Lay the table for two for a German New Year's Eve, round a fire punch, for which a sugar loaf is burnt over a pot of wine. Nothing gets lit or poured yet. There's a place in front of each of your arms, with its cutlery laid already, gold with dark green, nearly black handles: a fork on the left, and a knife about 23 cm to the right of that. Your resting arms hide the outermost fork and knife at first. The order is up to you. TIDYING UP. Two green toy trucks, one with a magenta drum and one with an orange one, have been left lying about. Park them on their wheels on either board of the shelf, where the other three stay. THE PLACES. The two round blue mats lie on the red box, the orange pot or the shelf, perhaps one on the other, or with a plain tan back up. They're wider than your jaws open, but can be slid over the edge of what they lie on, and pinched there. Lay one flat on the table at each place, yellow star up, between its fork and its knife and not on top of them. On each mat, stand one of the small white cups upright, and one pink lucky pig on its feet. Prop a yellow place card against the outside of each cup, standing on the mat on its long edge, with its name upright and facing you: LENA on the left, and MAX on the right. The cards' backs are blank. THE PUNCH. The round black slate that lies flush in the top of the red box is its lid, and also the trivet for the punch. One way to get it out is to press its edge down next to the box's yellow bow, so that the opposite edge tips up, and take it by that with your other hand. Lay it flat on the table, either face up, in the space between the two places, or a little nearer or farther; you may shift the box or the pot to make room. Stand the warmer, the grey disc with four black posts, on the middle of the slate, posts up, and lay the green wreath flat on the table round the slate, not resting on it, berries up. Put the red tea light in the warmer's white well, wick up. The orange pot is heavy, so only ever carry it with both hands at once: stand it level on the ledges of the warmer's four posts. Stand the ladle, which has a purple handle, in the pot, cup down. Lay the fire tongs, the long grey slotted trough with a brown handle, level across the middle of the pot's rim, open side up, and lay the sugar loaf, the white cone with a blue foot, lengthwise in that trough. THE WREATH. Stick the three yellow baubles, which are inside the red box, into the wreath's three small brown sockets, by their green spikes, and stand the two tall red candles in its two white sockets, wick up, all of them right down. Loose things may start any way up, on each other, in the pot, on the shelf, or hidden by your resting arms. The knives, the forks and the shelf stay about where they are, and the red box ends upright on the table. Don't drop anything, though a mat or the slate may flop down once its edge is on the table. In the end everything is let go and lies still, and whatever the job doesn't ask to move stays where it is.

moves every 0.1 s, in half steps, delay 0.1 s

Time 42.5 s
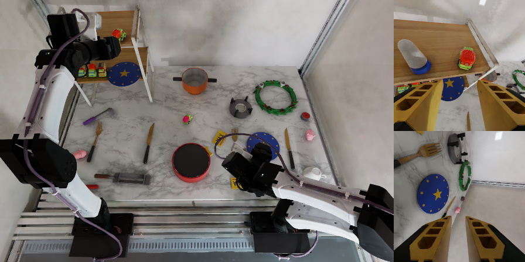C560 R560682337539543582519410538021 L426628407520547586597479489052

L507468491521478464500
L510468488523478463500
L512470487527476458500
L513476485528474454500
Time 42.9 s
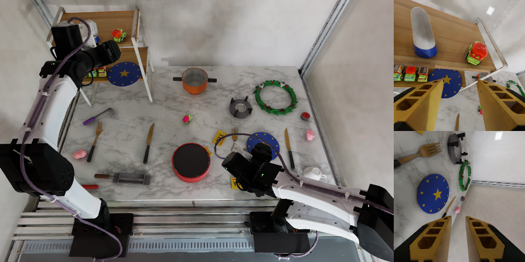C560 R560682337539543582519410538021 L425633405516545588594465501052

L509494482532466440500
L508512477535460427500
L506538471538456411500
L504544470544452402500
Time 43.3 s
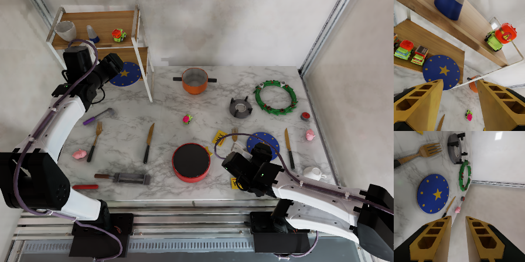C560 R560682337539543582519410538021 L425646400510541591580442517052

L502550471550450391500
L504550472556450385500
L501538488558454392500
L502536507556460399500
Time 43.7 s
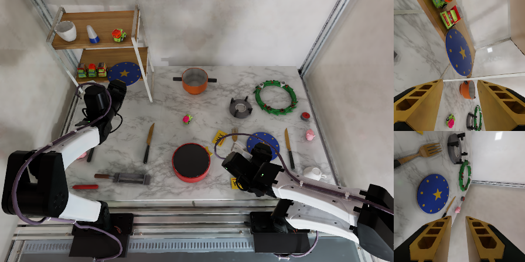C560 R560682337539543582519410538021 L425672391499531595532410530052

L500512529545472430500
L502482538536484454500
L504448530534492474500
L508442523529498485500
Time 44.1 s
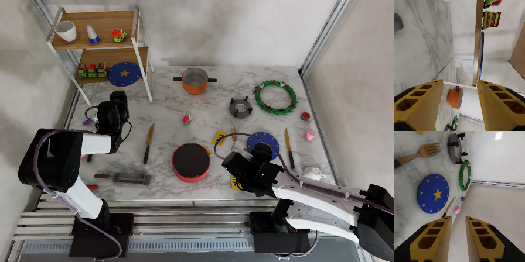C560 R560682337539543582519410538021 L424681393493525597504403525052

L510448517523500492500
L510456515520502495500
L510462515518502497500
L509464513517502499500
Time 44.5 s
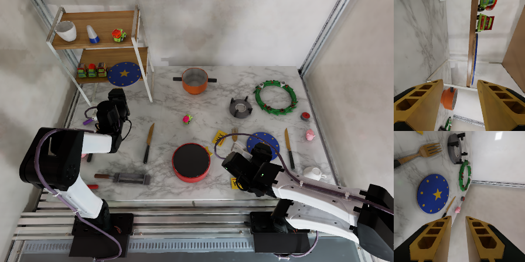C560 R560682337539543582519410538021 L424678394493520598500402520052

L509470511513502499500
L509478507509502498500
L507488504
L504496501
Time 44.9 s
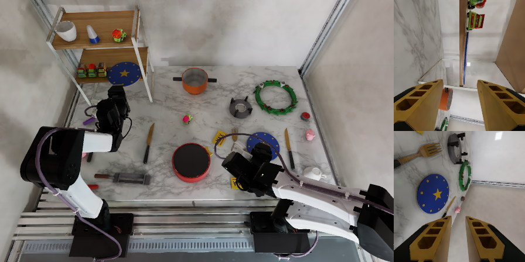C560 R560682337539543582519410538021 L425675396493515599499401515052

hold
hold
L500504500
L500504500
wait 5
L497504510499500502494
L496502522499500502494
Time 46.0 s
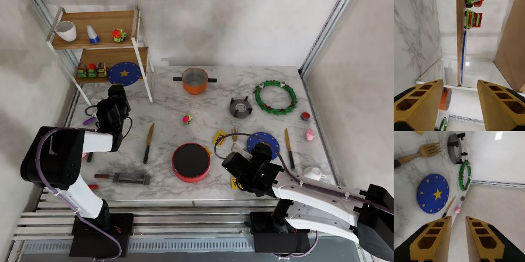C560 R560682337539543582519410538021 L426674396494514599499401514050

L494502529499498502488
L493500531499498502488
L492502527498498501491
L491508524
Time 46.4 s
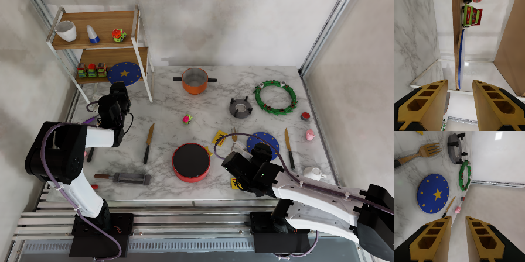C560 R560682337539543582519410538021 L426673402494512599499401512035

L490512520
L493516519493500502500
L490518512493500502500
L490516506493500502500
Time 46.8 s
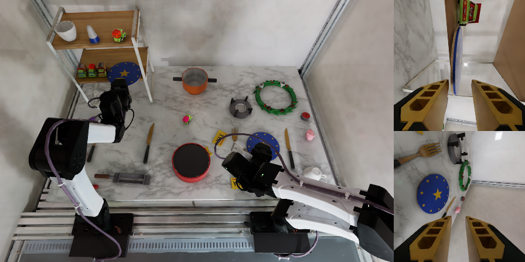C560 R560682337539543582519410538021 L426672405494511599499401511034

L490516499493500502500
L490514499493500502500
L490514499493500502500
L490514499493500502500
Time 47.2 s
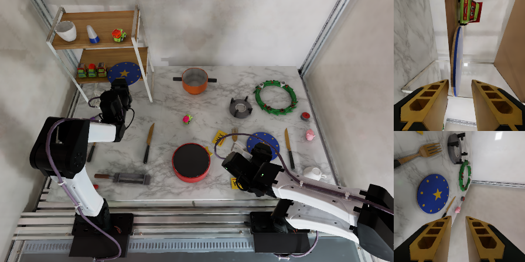C560 R560682337539543582519410538021 L426673405493511599499401511034

L492512500493500502500
L494508498
hold
hold
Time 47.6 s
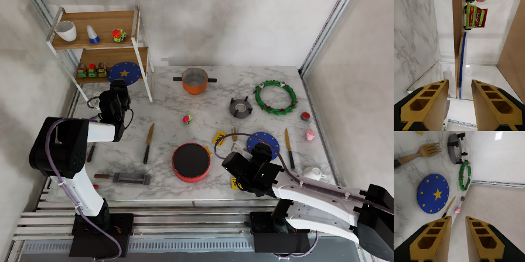C560 R560682337539543582519410538021 L425675405492515599499401515034

L502496501
L502494501
L502494501
L500494500
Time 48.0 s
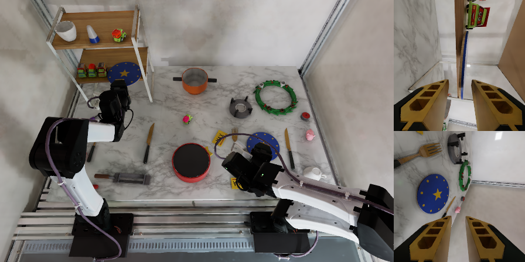C560 R560682337539543582519410538021 L425675405493515599499401515034

L500494500
L500494500
L500494500
L500494500
L500496500501500498491
L500496500500500500491
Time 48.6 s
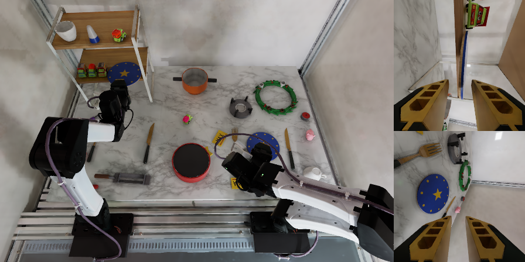C560 R560682337539543582519410538021 L425675405493515599500401515032

L501480498502498499482
L499466496504498499483
L500456492504498499486
L499446487502498499491
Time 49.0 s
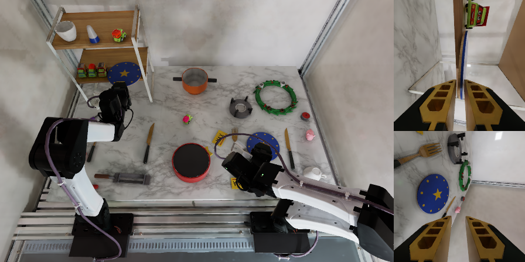C560 R560682337539543582519410538021 L425673405493515599500401515007

L501450484502498499492
L502466480496500499495
L502476484498500499495
L501480488500500500495
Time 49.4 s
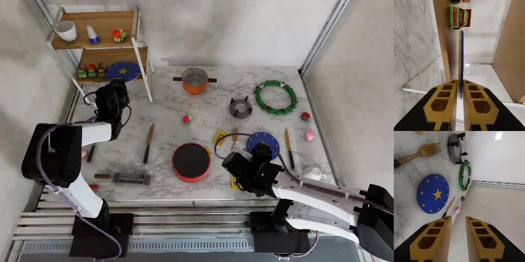C560 R560682337539543582519410538021 L425668404493515599500401515006

L502482492
L502484494
L502480494
L502478494506498500495
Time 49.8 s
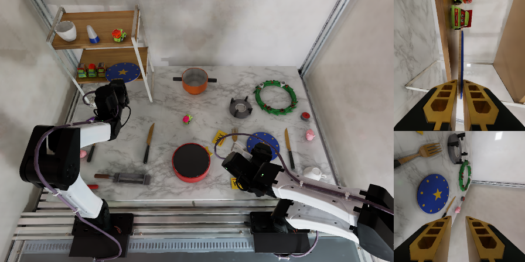C560 R560682337539543582519410538021 L425668403493517598500401517006

L502478494506498500495
L503484497
L501494498
hold
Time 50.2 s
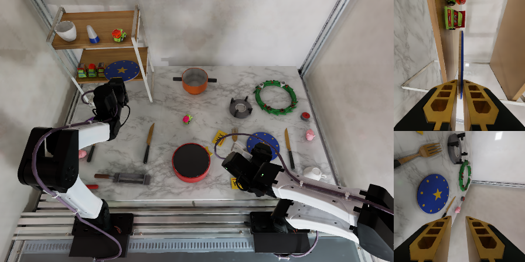C560 R560682337539543582519410538021 L425666403493515599500401515006

hold
hold
hold
hold
hold
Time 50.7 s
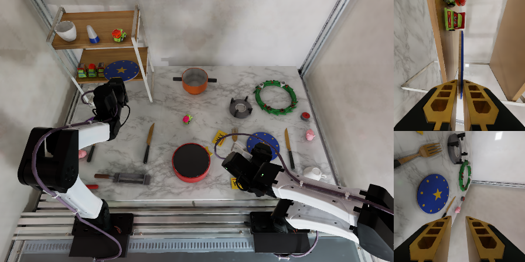C560 R560682337539543582519410538021 L424666403492515599500401515006

hold
hold
hold
hold
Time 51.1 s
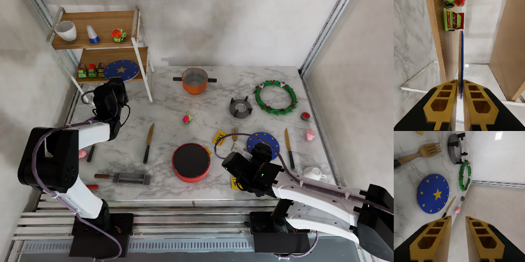C560 R560682337539543582519410538021 L424665403492514599500401514006

L501504498
L501506498
L501506498
L500504500
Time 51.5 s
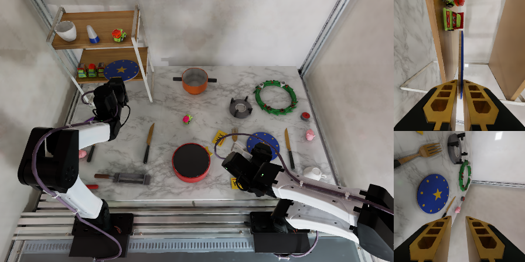C560 R560682337539543582519410538021 L424665403492514599500401514006

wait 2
L499508487
L501514475496500499495
L501510469
L502490471
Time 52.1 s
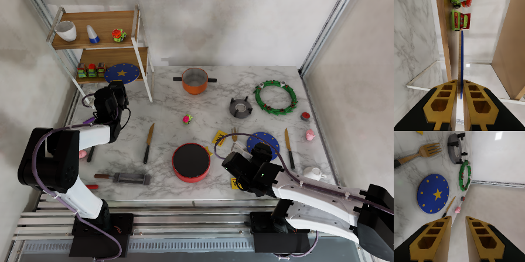C560 R560682337539543582519410538021 L425669400492517598500401517006

L503470476509500498495
L505468476511500499495
L503476474509500498495
L503480474507498498495
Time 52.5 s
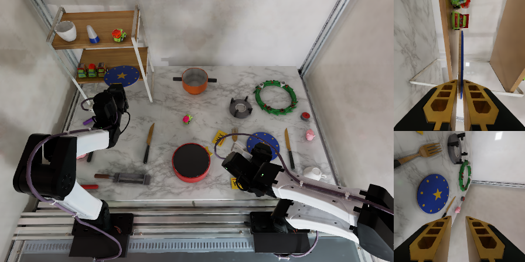C560 R560682337539543582519410538021 L425667396493515599500401515006

L500482471
L500484471504498499495
L499488468
L497490468501498498495
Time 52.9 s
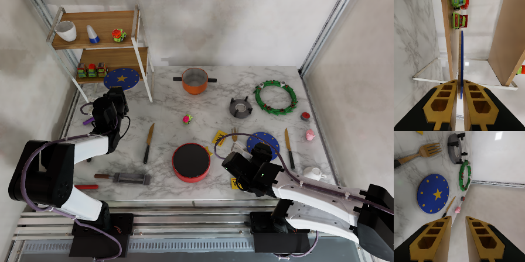C560 R560682337539543582519410538021 L426666392493514599500401514006

L500492465
L500496463
L502502457
L500506454496498499495
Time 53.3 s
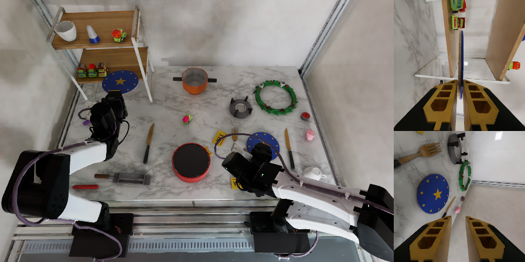C560 R560682337539543582519410538021 L426665386493512599500401512006

L500506450494498498495
L501508444494498498495
L502524440485504502495
L502540440477508508495
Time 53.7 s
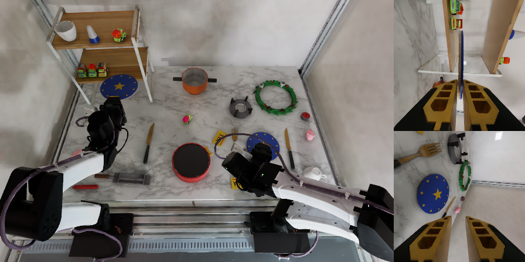C560 R560682337539543582519410538021 L427663376494510599500401510006

L498568435459524521495
L495594430444540536495
L485620423433560537495
L484640417427576531495
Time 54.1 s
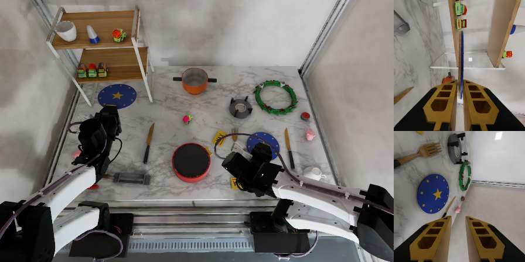C560 R560682337539543582519410538021 L423667367501522597514403522006

L490650412436584513495
L502636411452588493495
L515604425473578478495
L522582436490566470495
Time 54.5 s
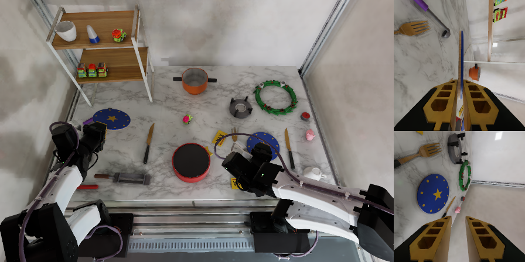C560 R560682337539543582519410538021 L412688357523549584527414543006

L532556455499548473495
L532546468504534478495
L531538480504522485495
L522532490505516489495
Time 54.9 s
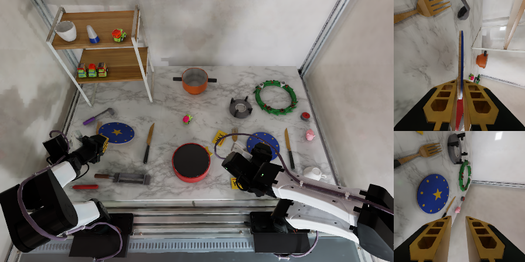C560 R560682337539543582519410538021 L414697352539548578526413541006

L514526494503510490495
L510528493503508490495
L511518491501508490495
L512512489499506489495
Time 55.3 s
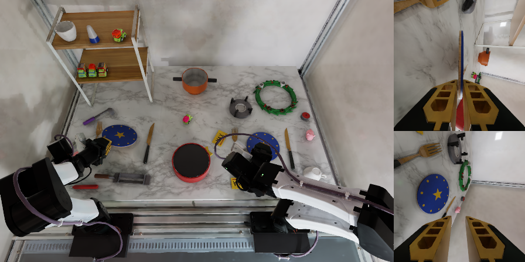C560 R560682337539543582519410538021 L414701352542546578527411538006

L512510487497506489495
L512510487495506488495
L512510487495506488495
L512510487495504488495
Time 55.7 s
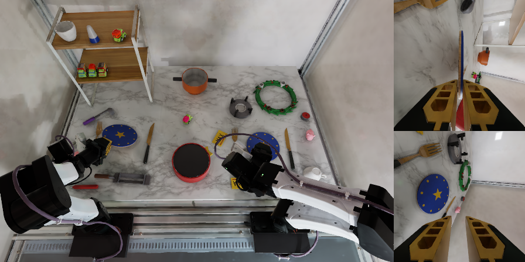C560 R560682337539543582519410538021 L414701352542546579527411537006

L512510489495504488495
L512508489494504490495
L509508492496502493495
L506506493495502495495
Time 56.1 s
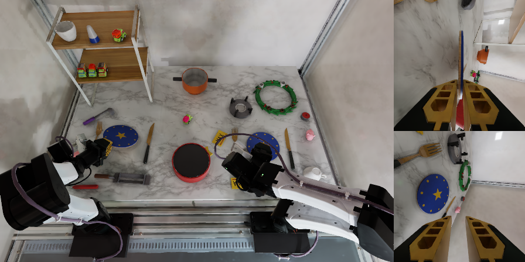C560 R560682337539543582519410538021 L415702351545544578525410537006

L504506493
L504504495
L501504496
L501504498
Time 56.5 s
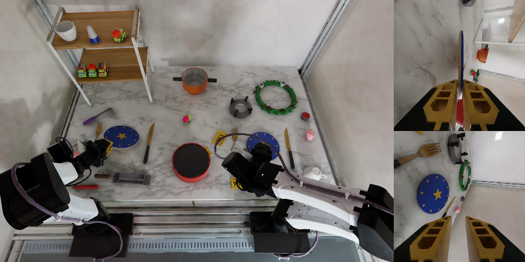C560 R560682337539543582519410538021 L416702351546544577524410537006

L501504498
L501504498
L501504498
hold
R527514514482512505529 L501504498498498501517
R553526527466524509529 L501504498496498499517
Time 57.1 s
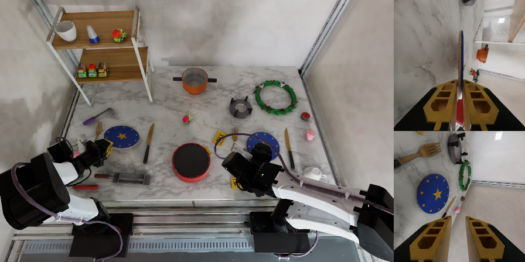C560 R560683338539543581520410539028 L416702351546544577523410537007

R578528541457536519515 L495490482496496499513
R577526545454538529500 L486470469498492499500
R579526545456542539500 L476436468503490503500
R581530544456544544500 L475414472507492506500
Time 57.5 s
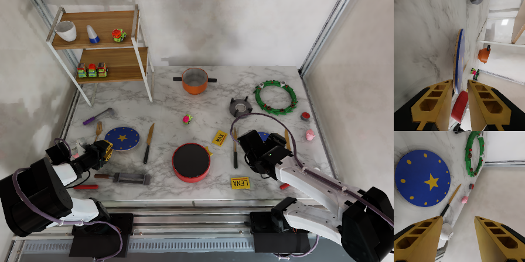C560 R576686343554560559539420546049 L415701347545547576520412542021

R589534546457552554500 L485410479505496504500
R592536549459558563500 L490408485
R593534553467564572500 L497428489
R591534553474570576500 L500444494502502499500
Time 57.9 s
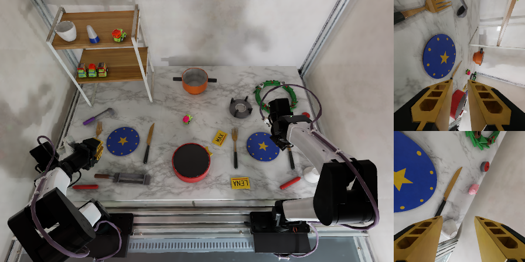C560 R595689353552582526571442540049 L411689344540547579521412542021

R582532546484572577500 L501464496
R575532542489572576500 L499470502508502500500
R557530533495562569500 L496468507512502503500
R542526529497554562500 L493466510513502506500
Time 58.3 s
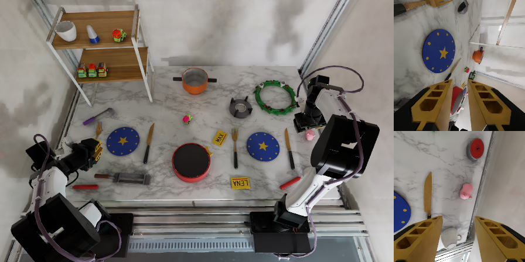C560 R617693365526597503597474504049 L412687342541548577518413545021

R526530520500544552500 L493466510513502506500
R518532518501538546500 L492466512513502506500
R504540509500526535500 L492470512513500506500
R495544503499518527500 L493480509509500505500
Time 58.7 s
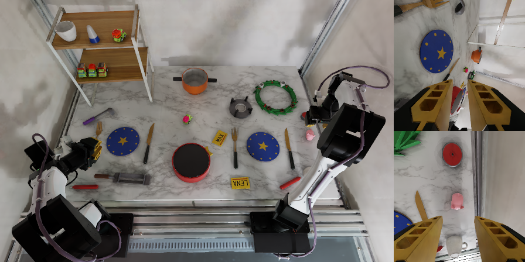C560 R625698369509600501598492483049 L412685342541546578520411542021

R486534498498510520500 L494488507505500504500
R487520501500506515500 L494494507
R487514501501504513500 L495496505
R487514501501502511500 L497500503
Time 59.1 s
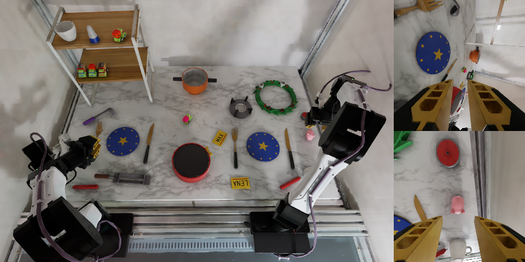C560 R625700369505600501598495480049 L412683343541545579520411540021

R489514501501502511500
R489514501501502511500
R492512500499502510500
R495512496498502508500
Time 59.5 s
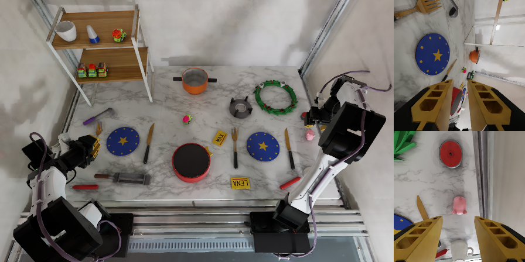C560 R624701369503600501598498480049 L412683343541545580521411540021

R499506498
hold
R501496498
R501494498
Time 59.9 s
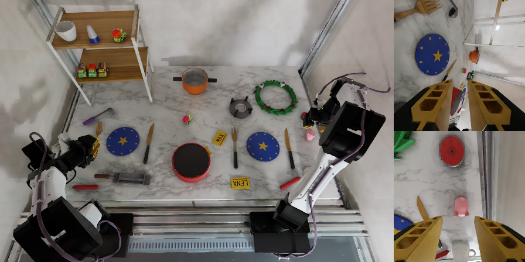C560 R623702369500600501598500479049 L411683343540545580521411539021

R500496500
R502496501
R502496501
hold
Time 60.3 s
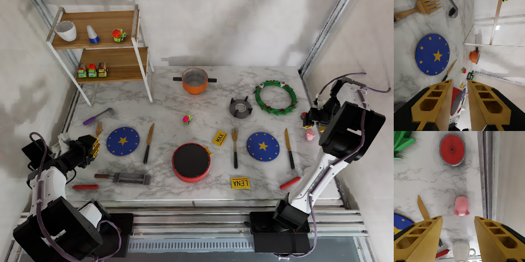C560 R623702369500600500598500479049 L411683343541545580521411539021

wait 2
R506518502501510498500
R510536503501522498500
R510548503501524498500
R509558505501520498500
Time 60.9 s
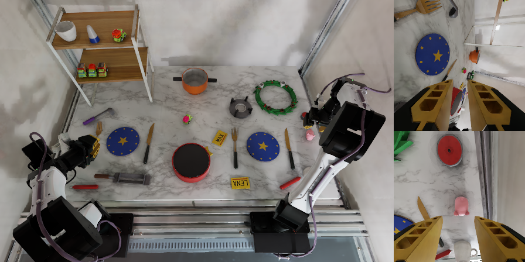C560 R623703369500600500597500474049 L411683343541545580521411539021

R506558502501512498500
R505554504503506497500
R505546504
R503542503
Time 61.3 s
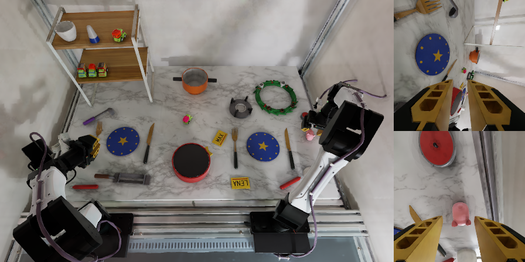C560 R624709368499600499595501468049 L411683343541545580521411540021

R505532504
R504526501
R504522501
R502522499
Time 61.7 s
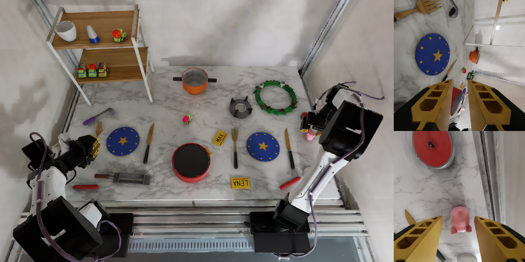C560 R624711369500600501595500468049 L411683343541545580521411540021

R501520498
R501520498
R501516498
R502510501
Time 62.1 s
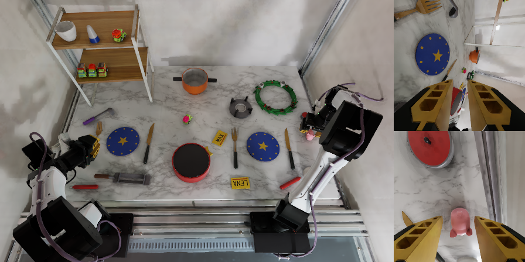C560 R624713369500600501595500468049 L411683343541545580521411540021

R502504501
hold
hold
hold
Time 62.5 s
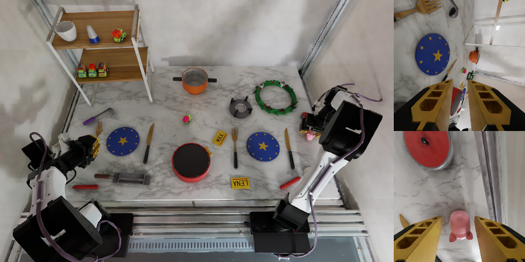C560 R624714369501600502595500468049 L411683343541545580521411540021

hold
R498500499498500501495
R498500499498500501495
R498500499498500501494
R500496500500500500494
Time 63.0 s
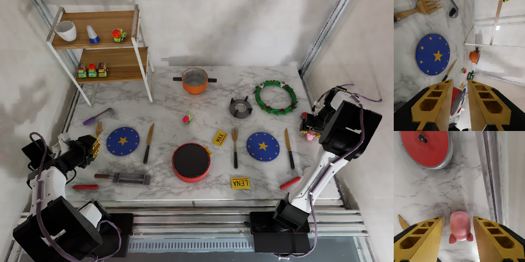C560 R624714369500600501595500468044 L411683343540545580521411540021

R500494500500500500494
R500494500500500500494
R500494500500500500494
R500494500500500500494
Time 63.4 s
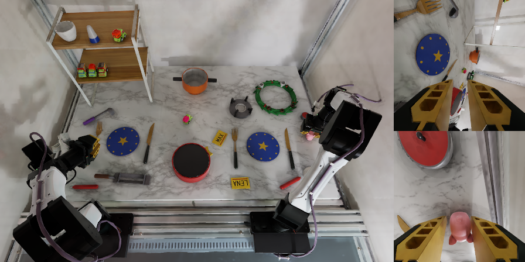C560 R624715369500600501595500468036 L411683343540545580521411540021

R500494500500500500494
R500494500500500500494
R500494500500500500494
R501494502500500500494
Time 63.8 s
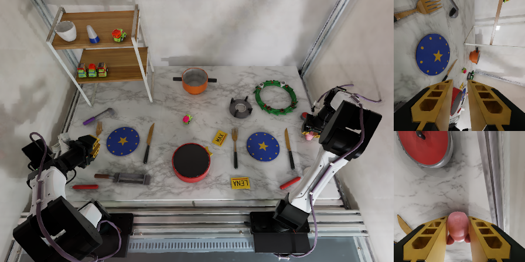C560 R624715368500600500595500468026 L411683343540545580521411540021

R501494502500500500494
R501496502501500498494
R500500500500500500494
R500502500500500500494
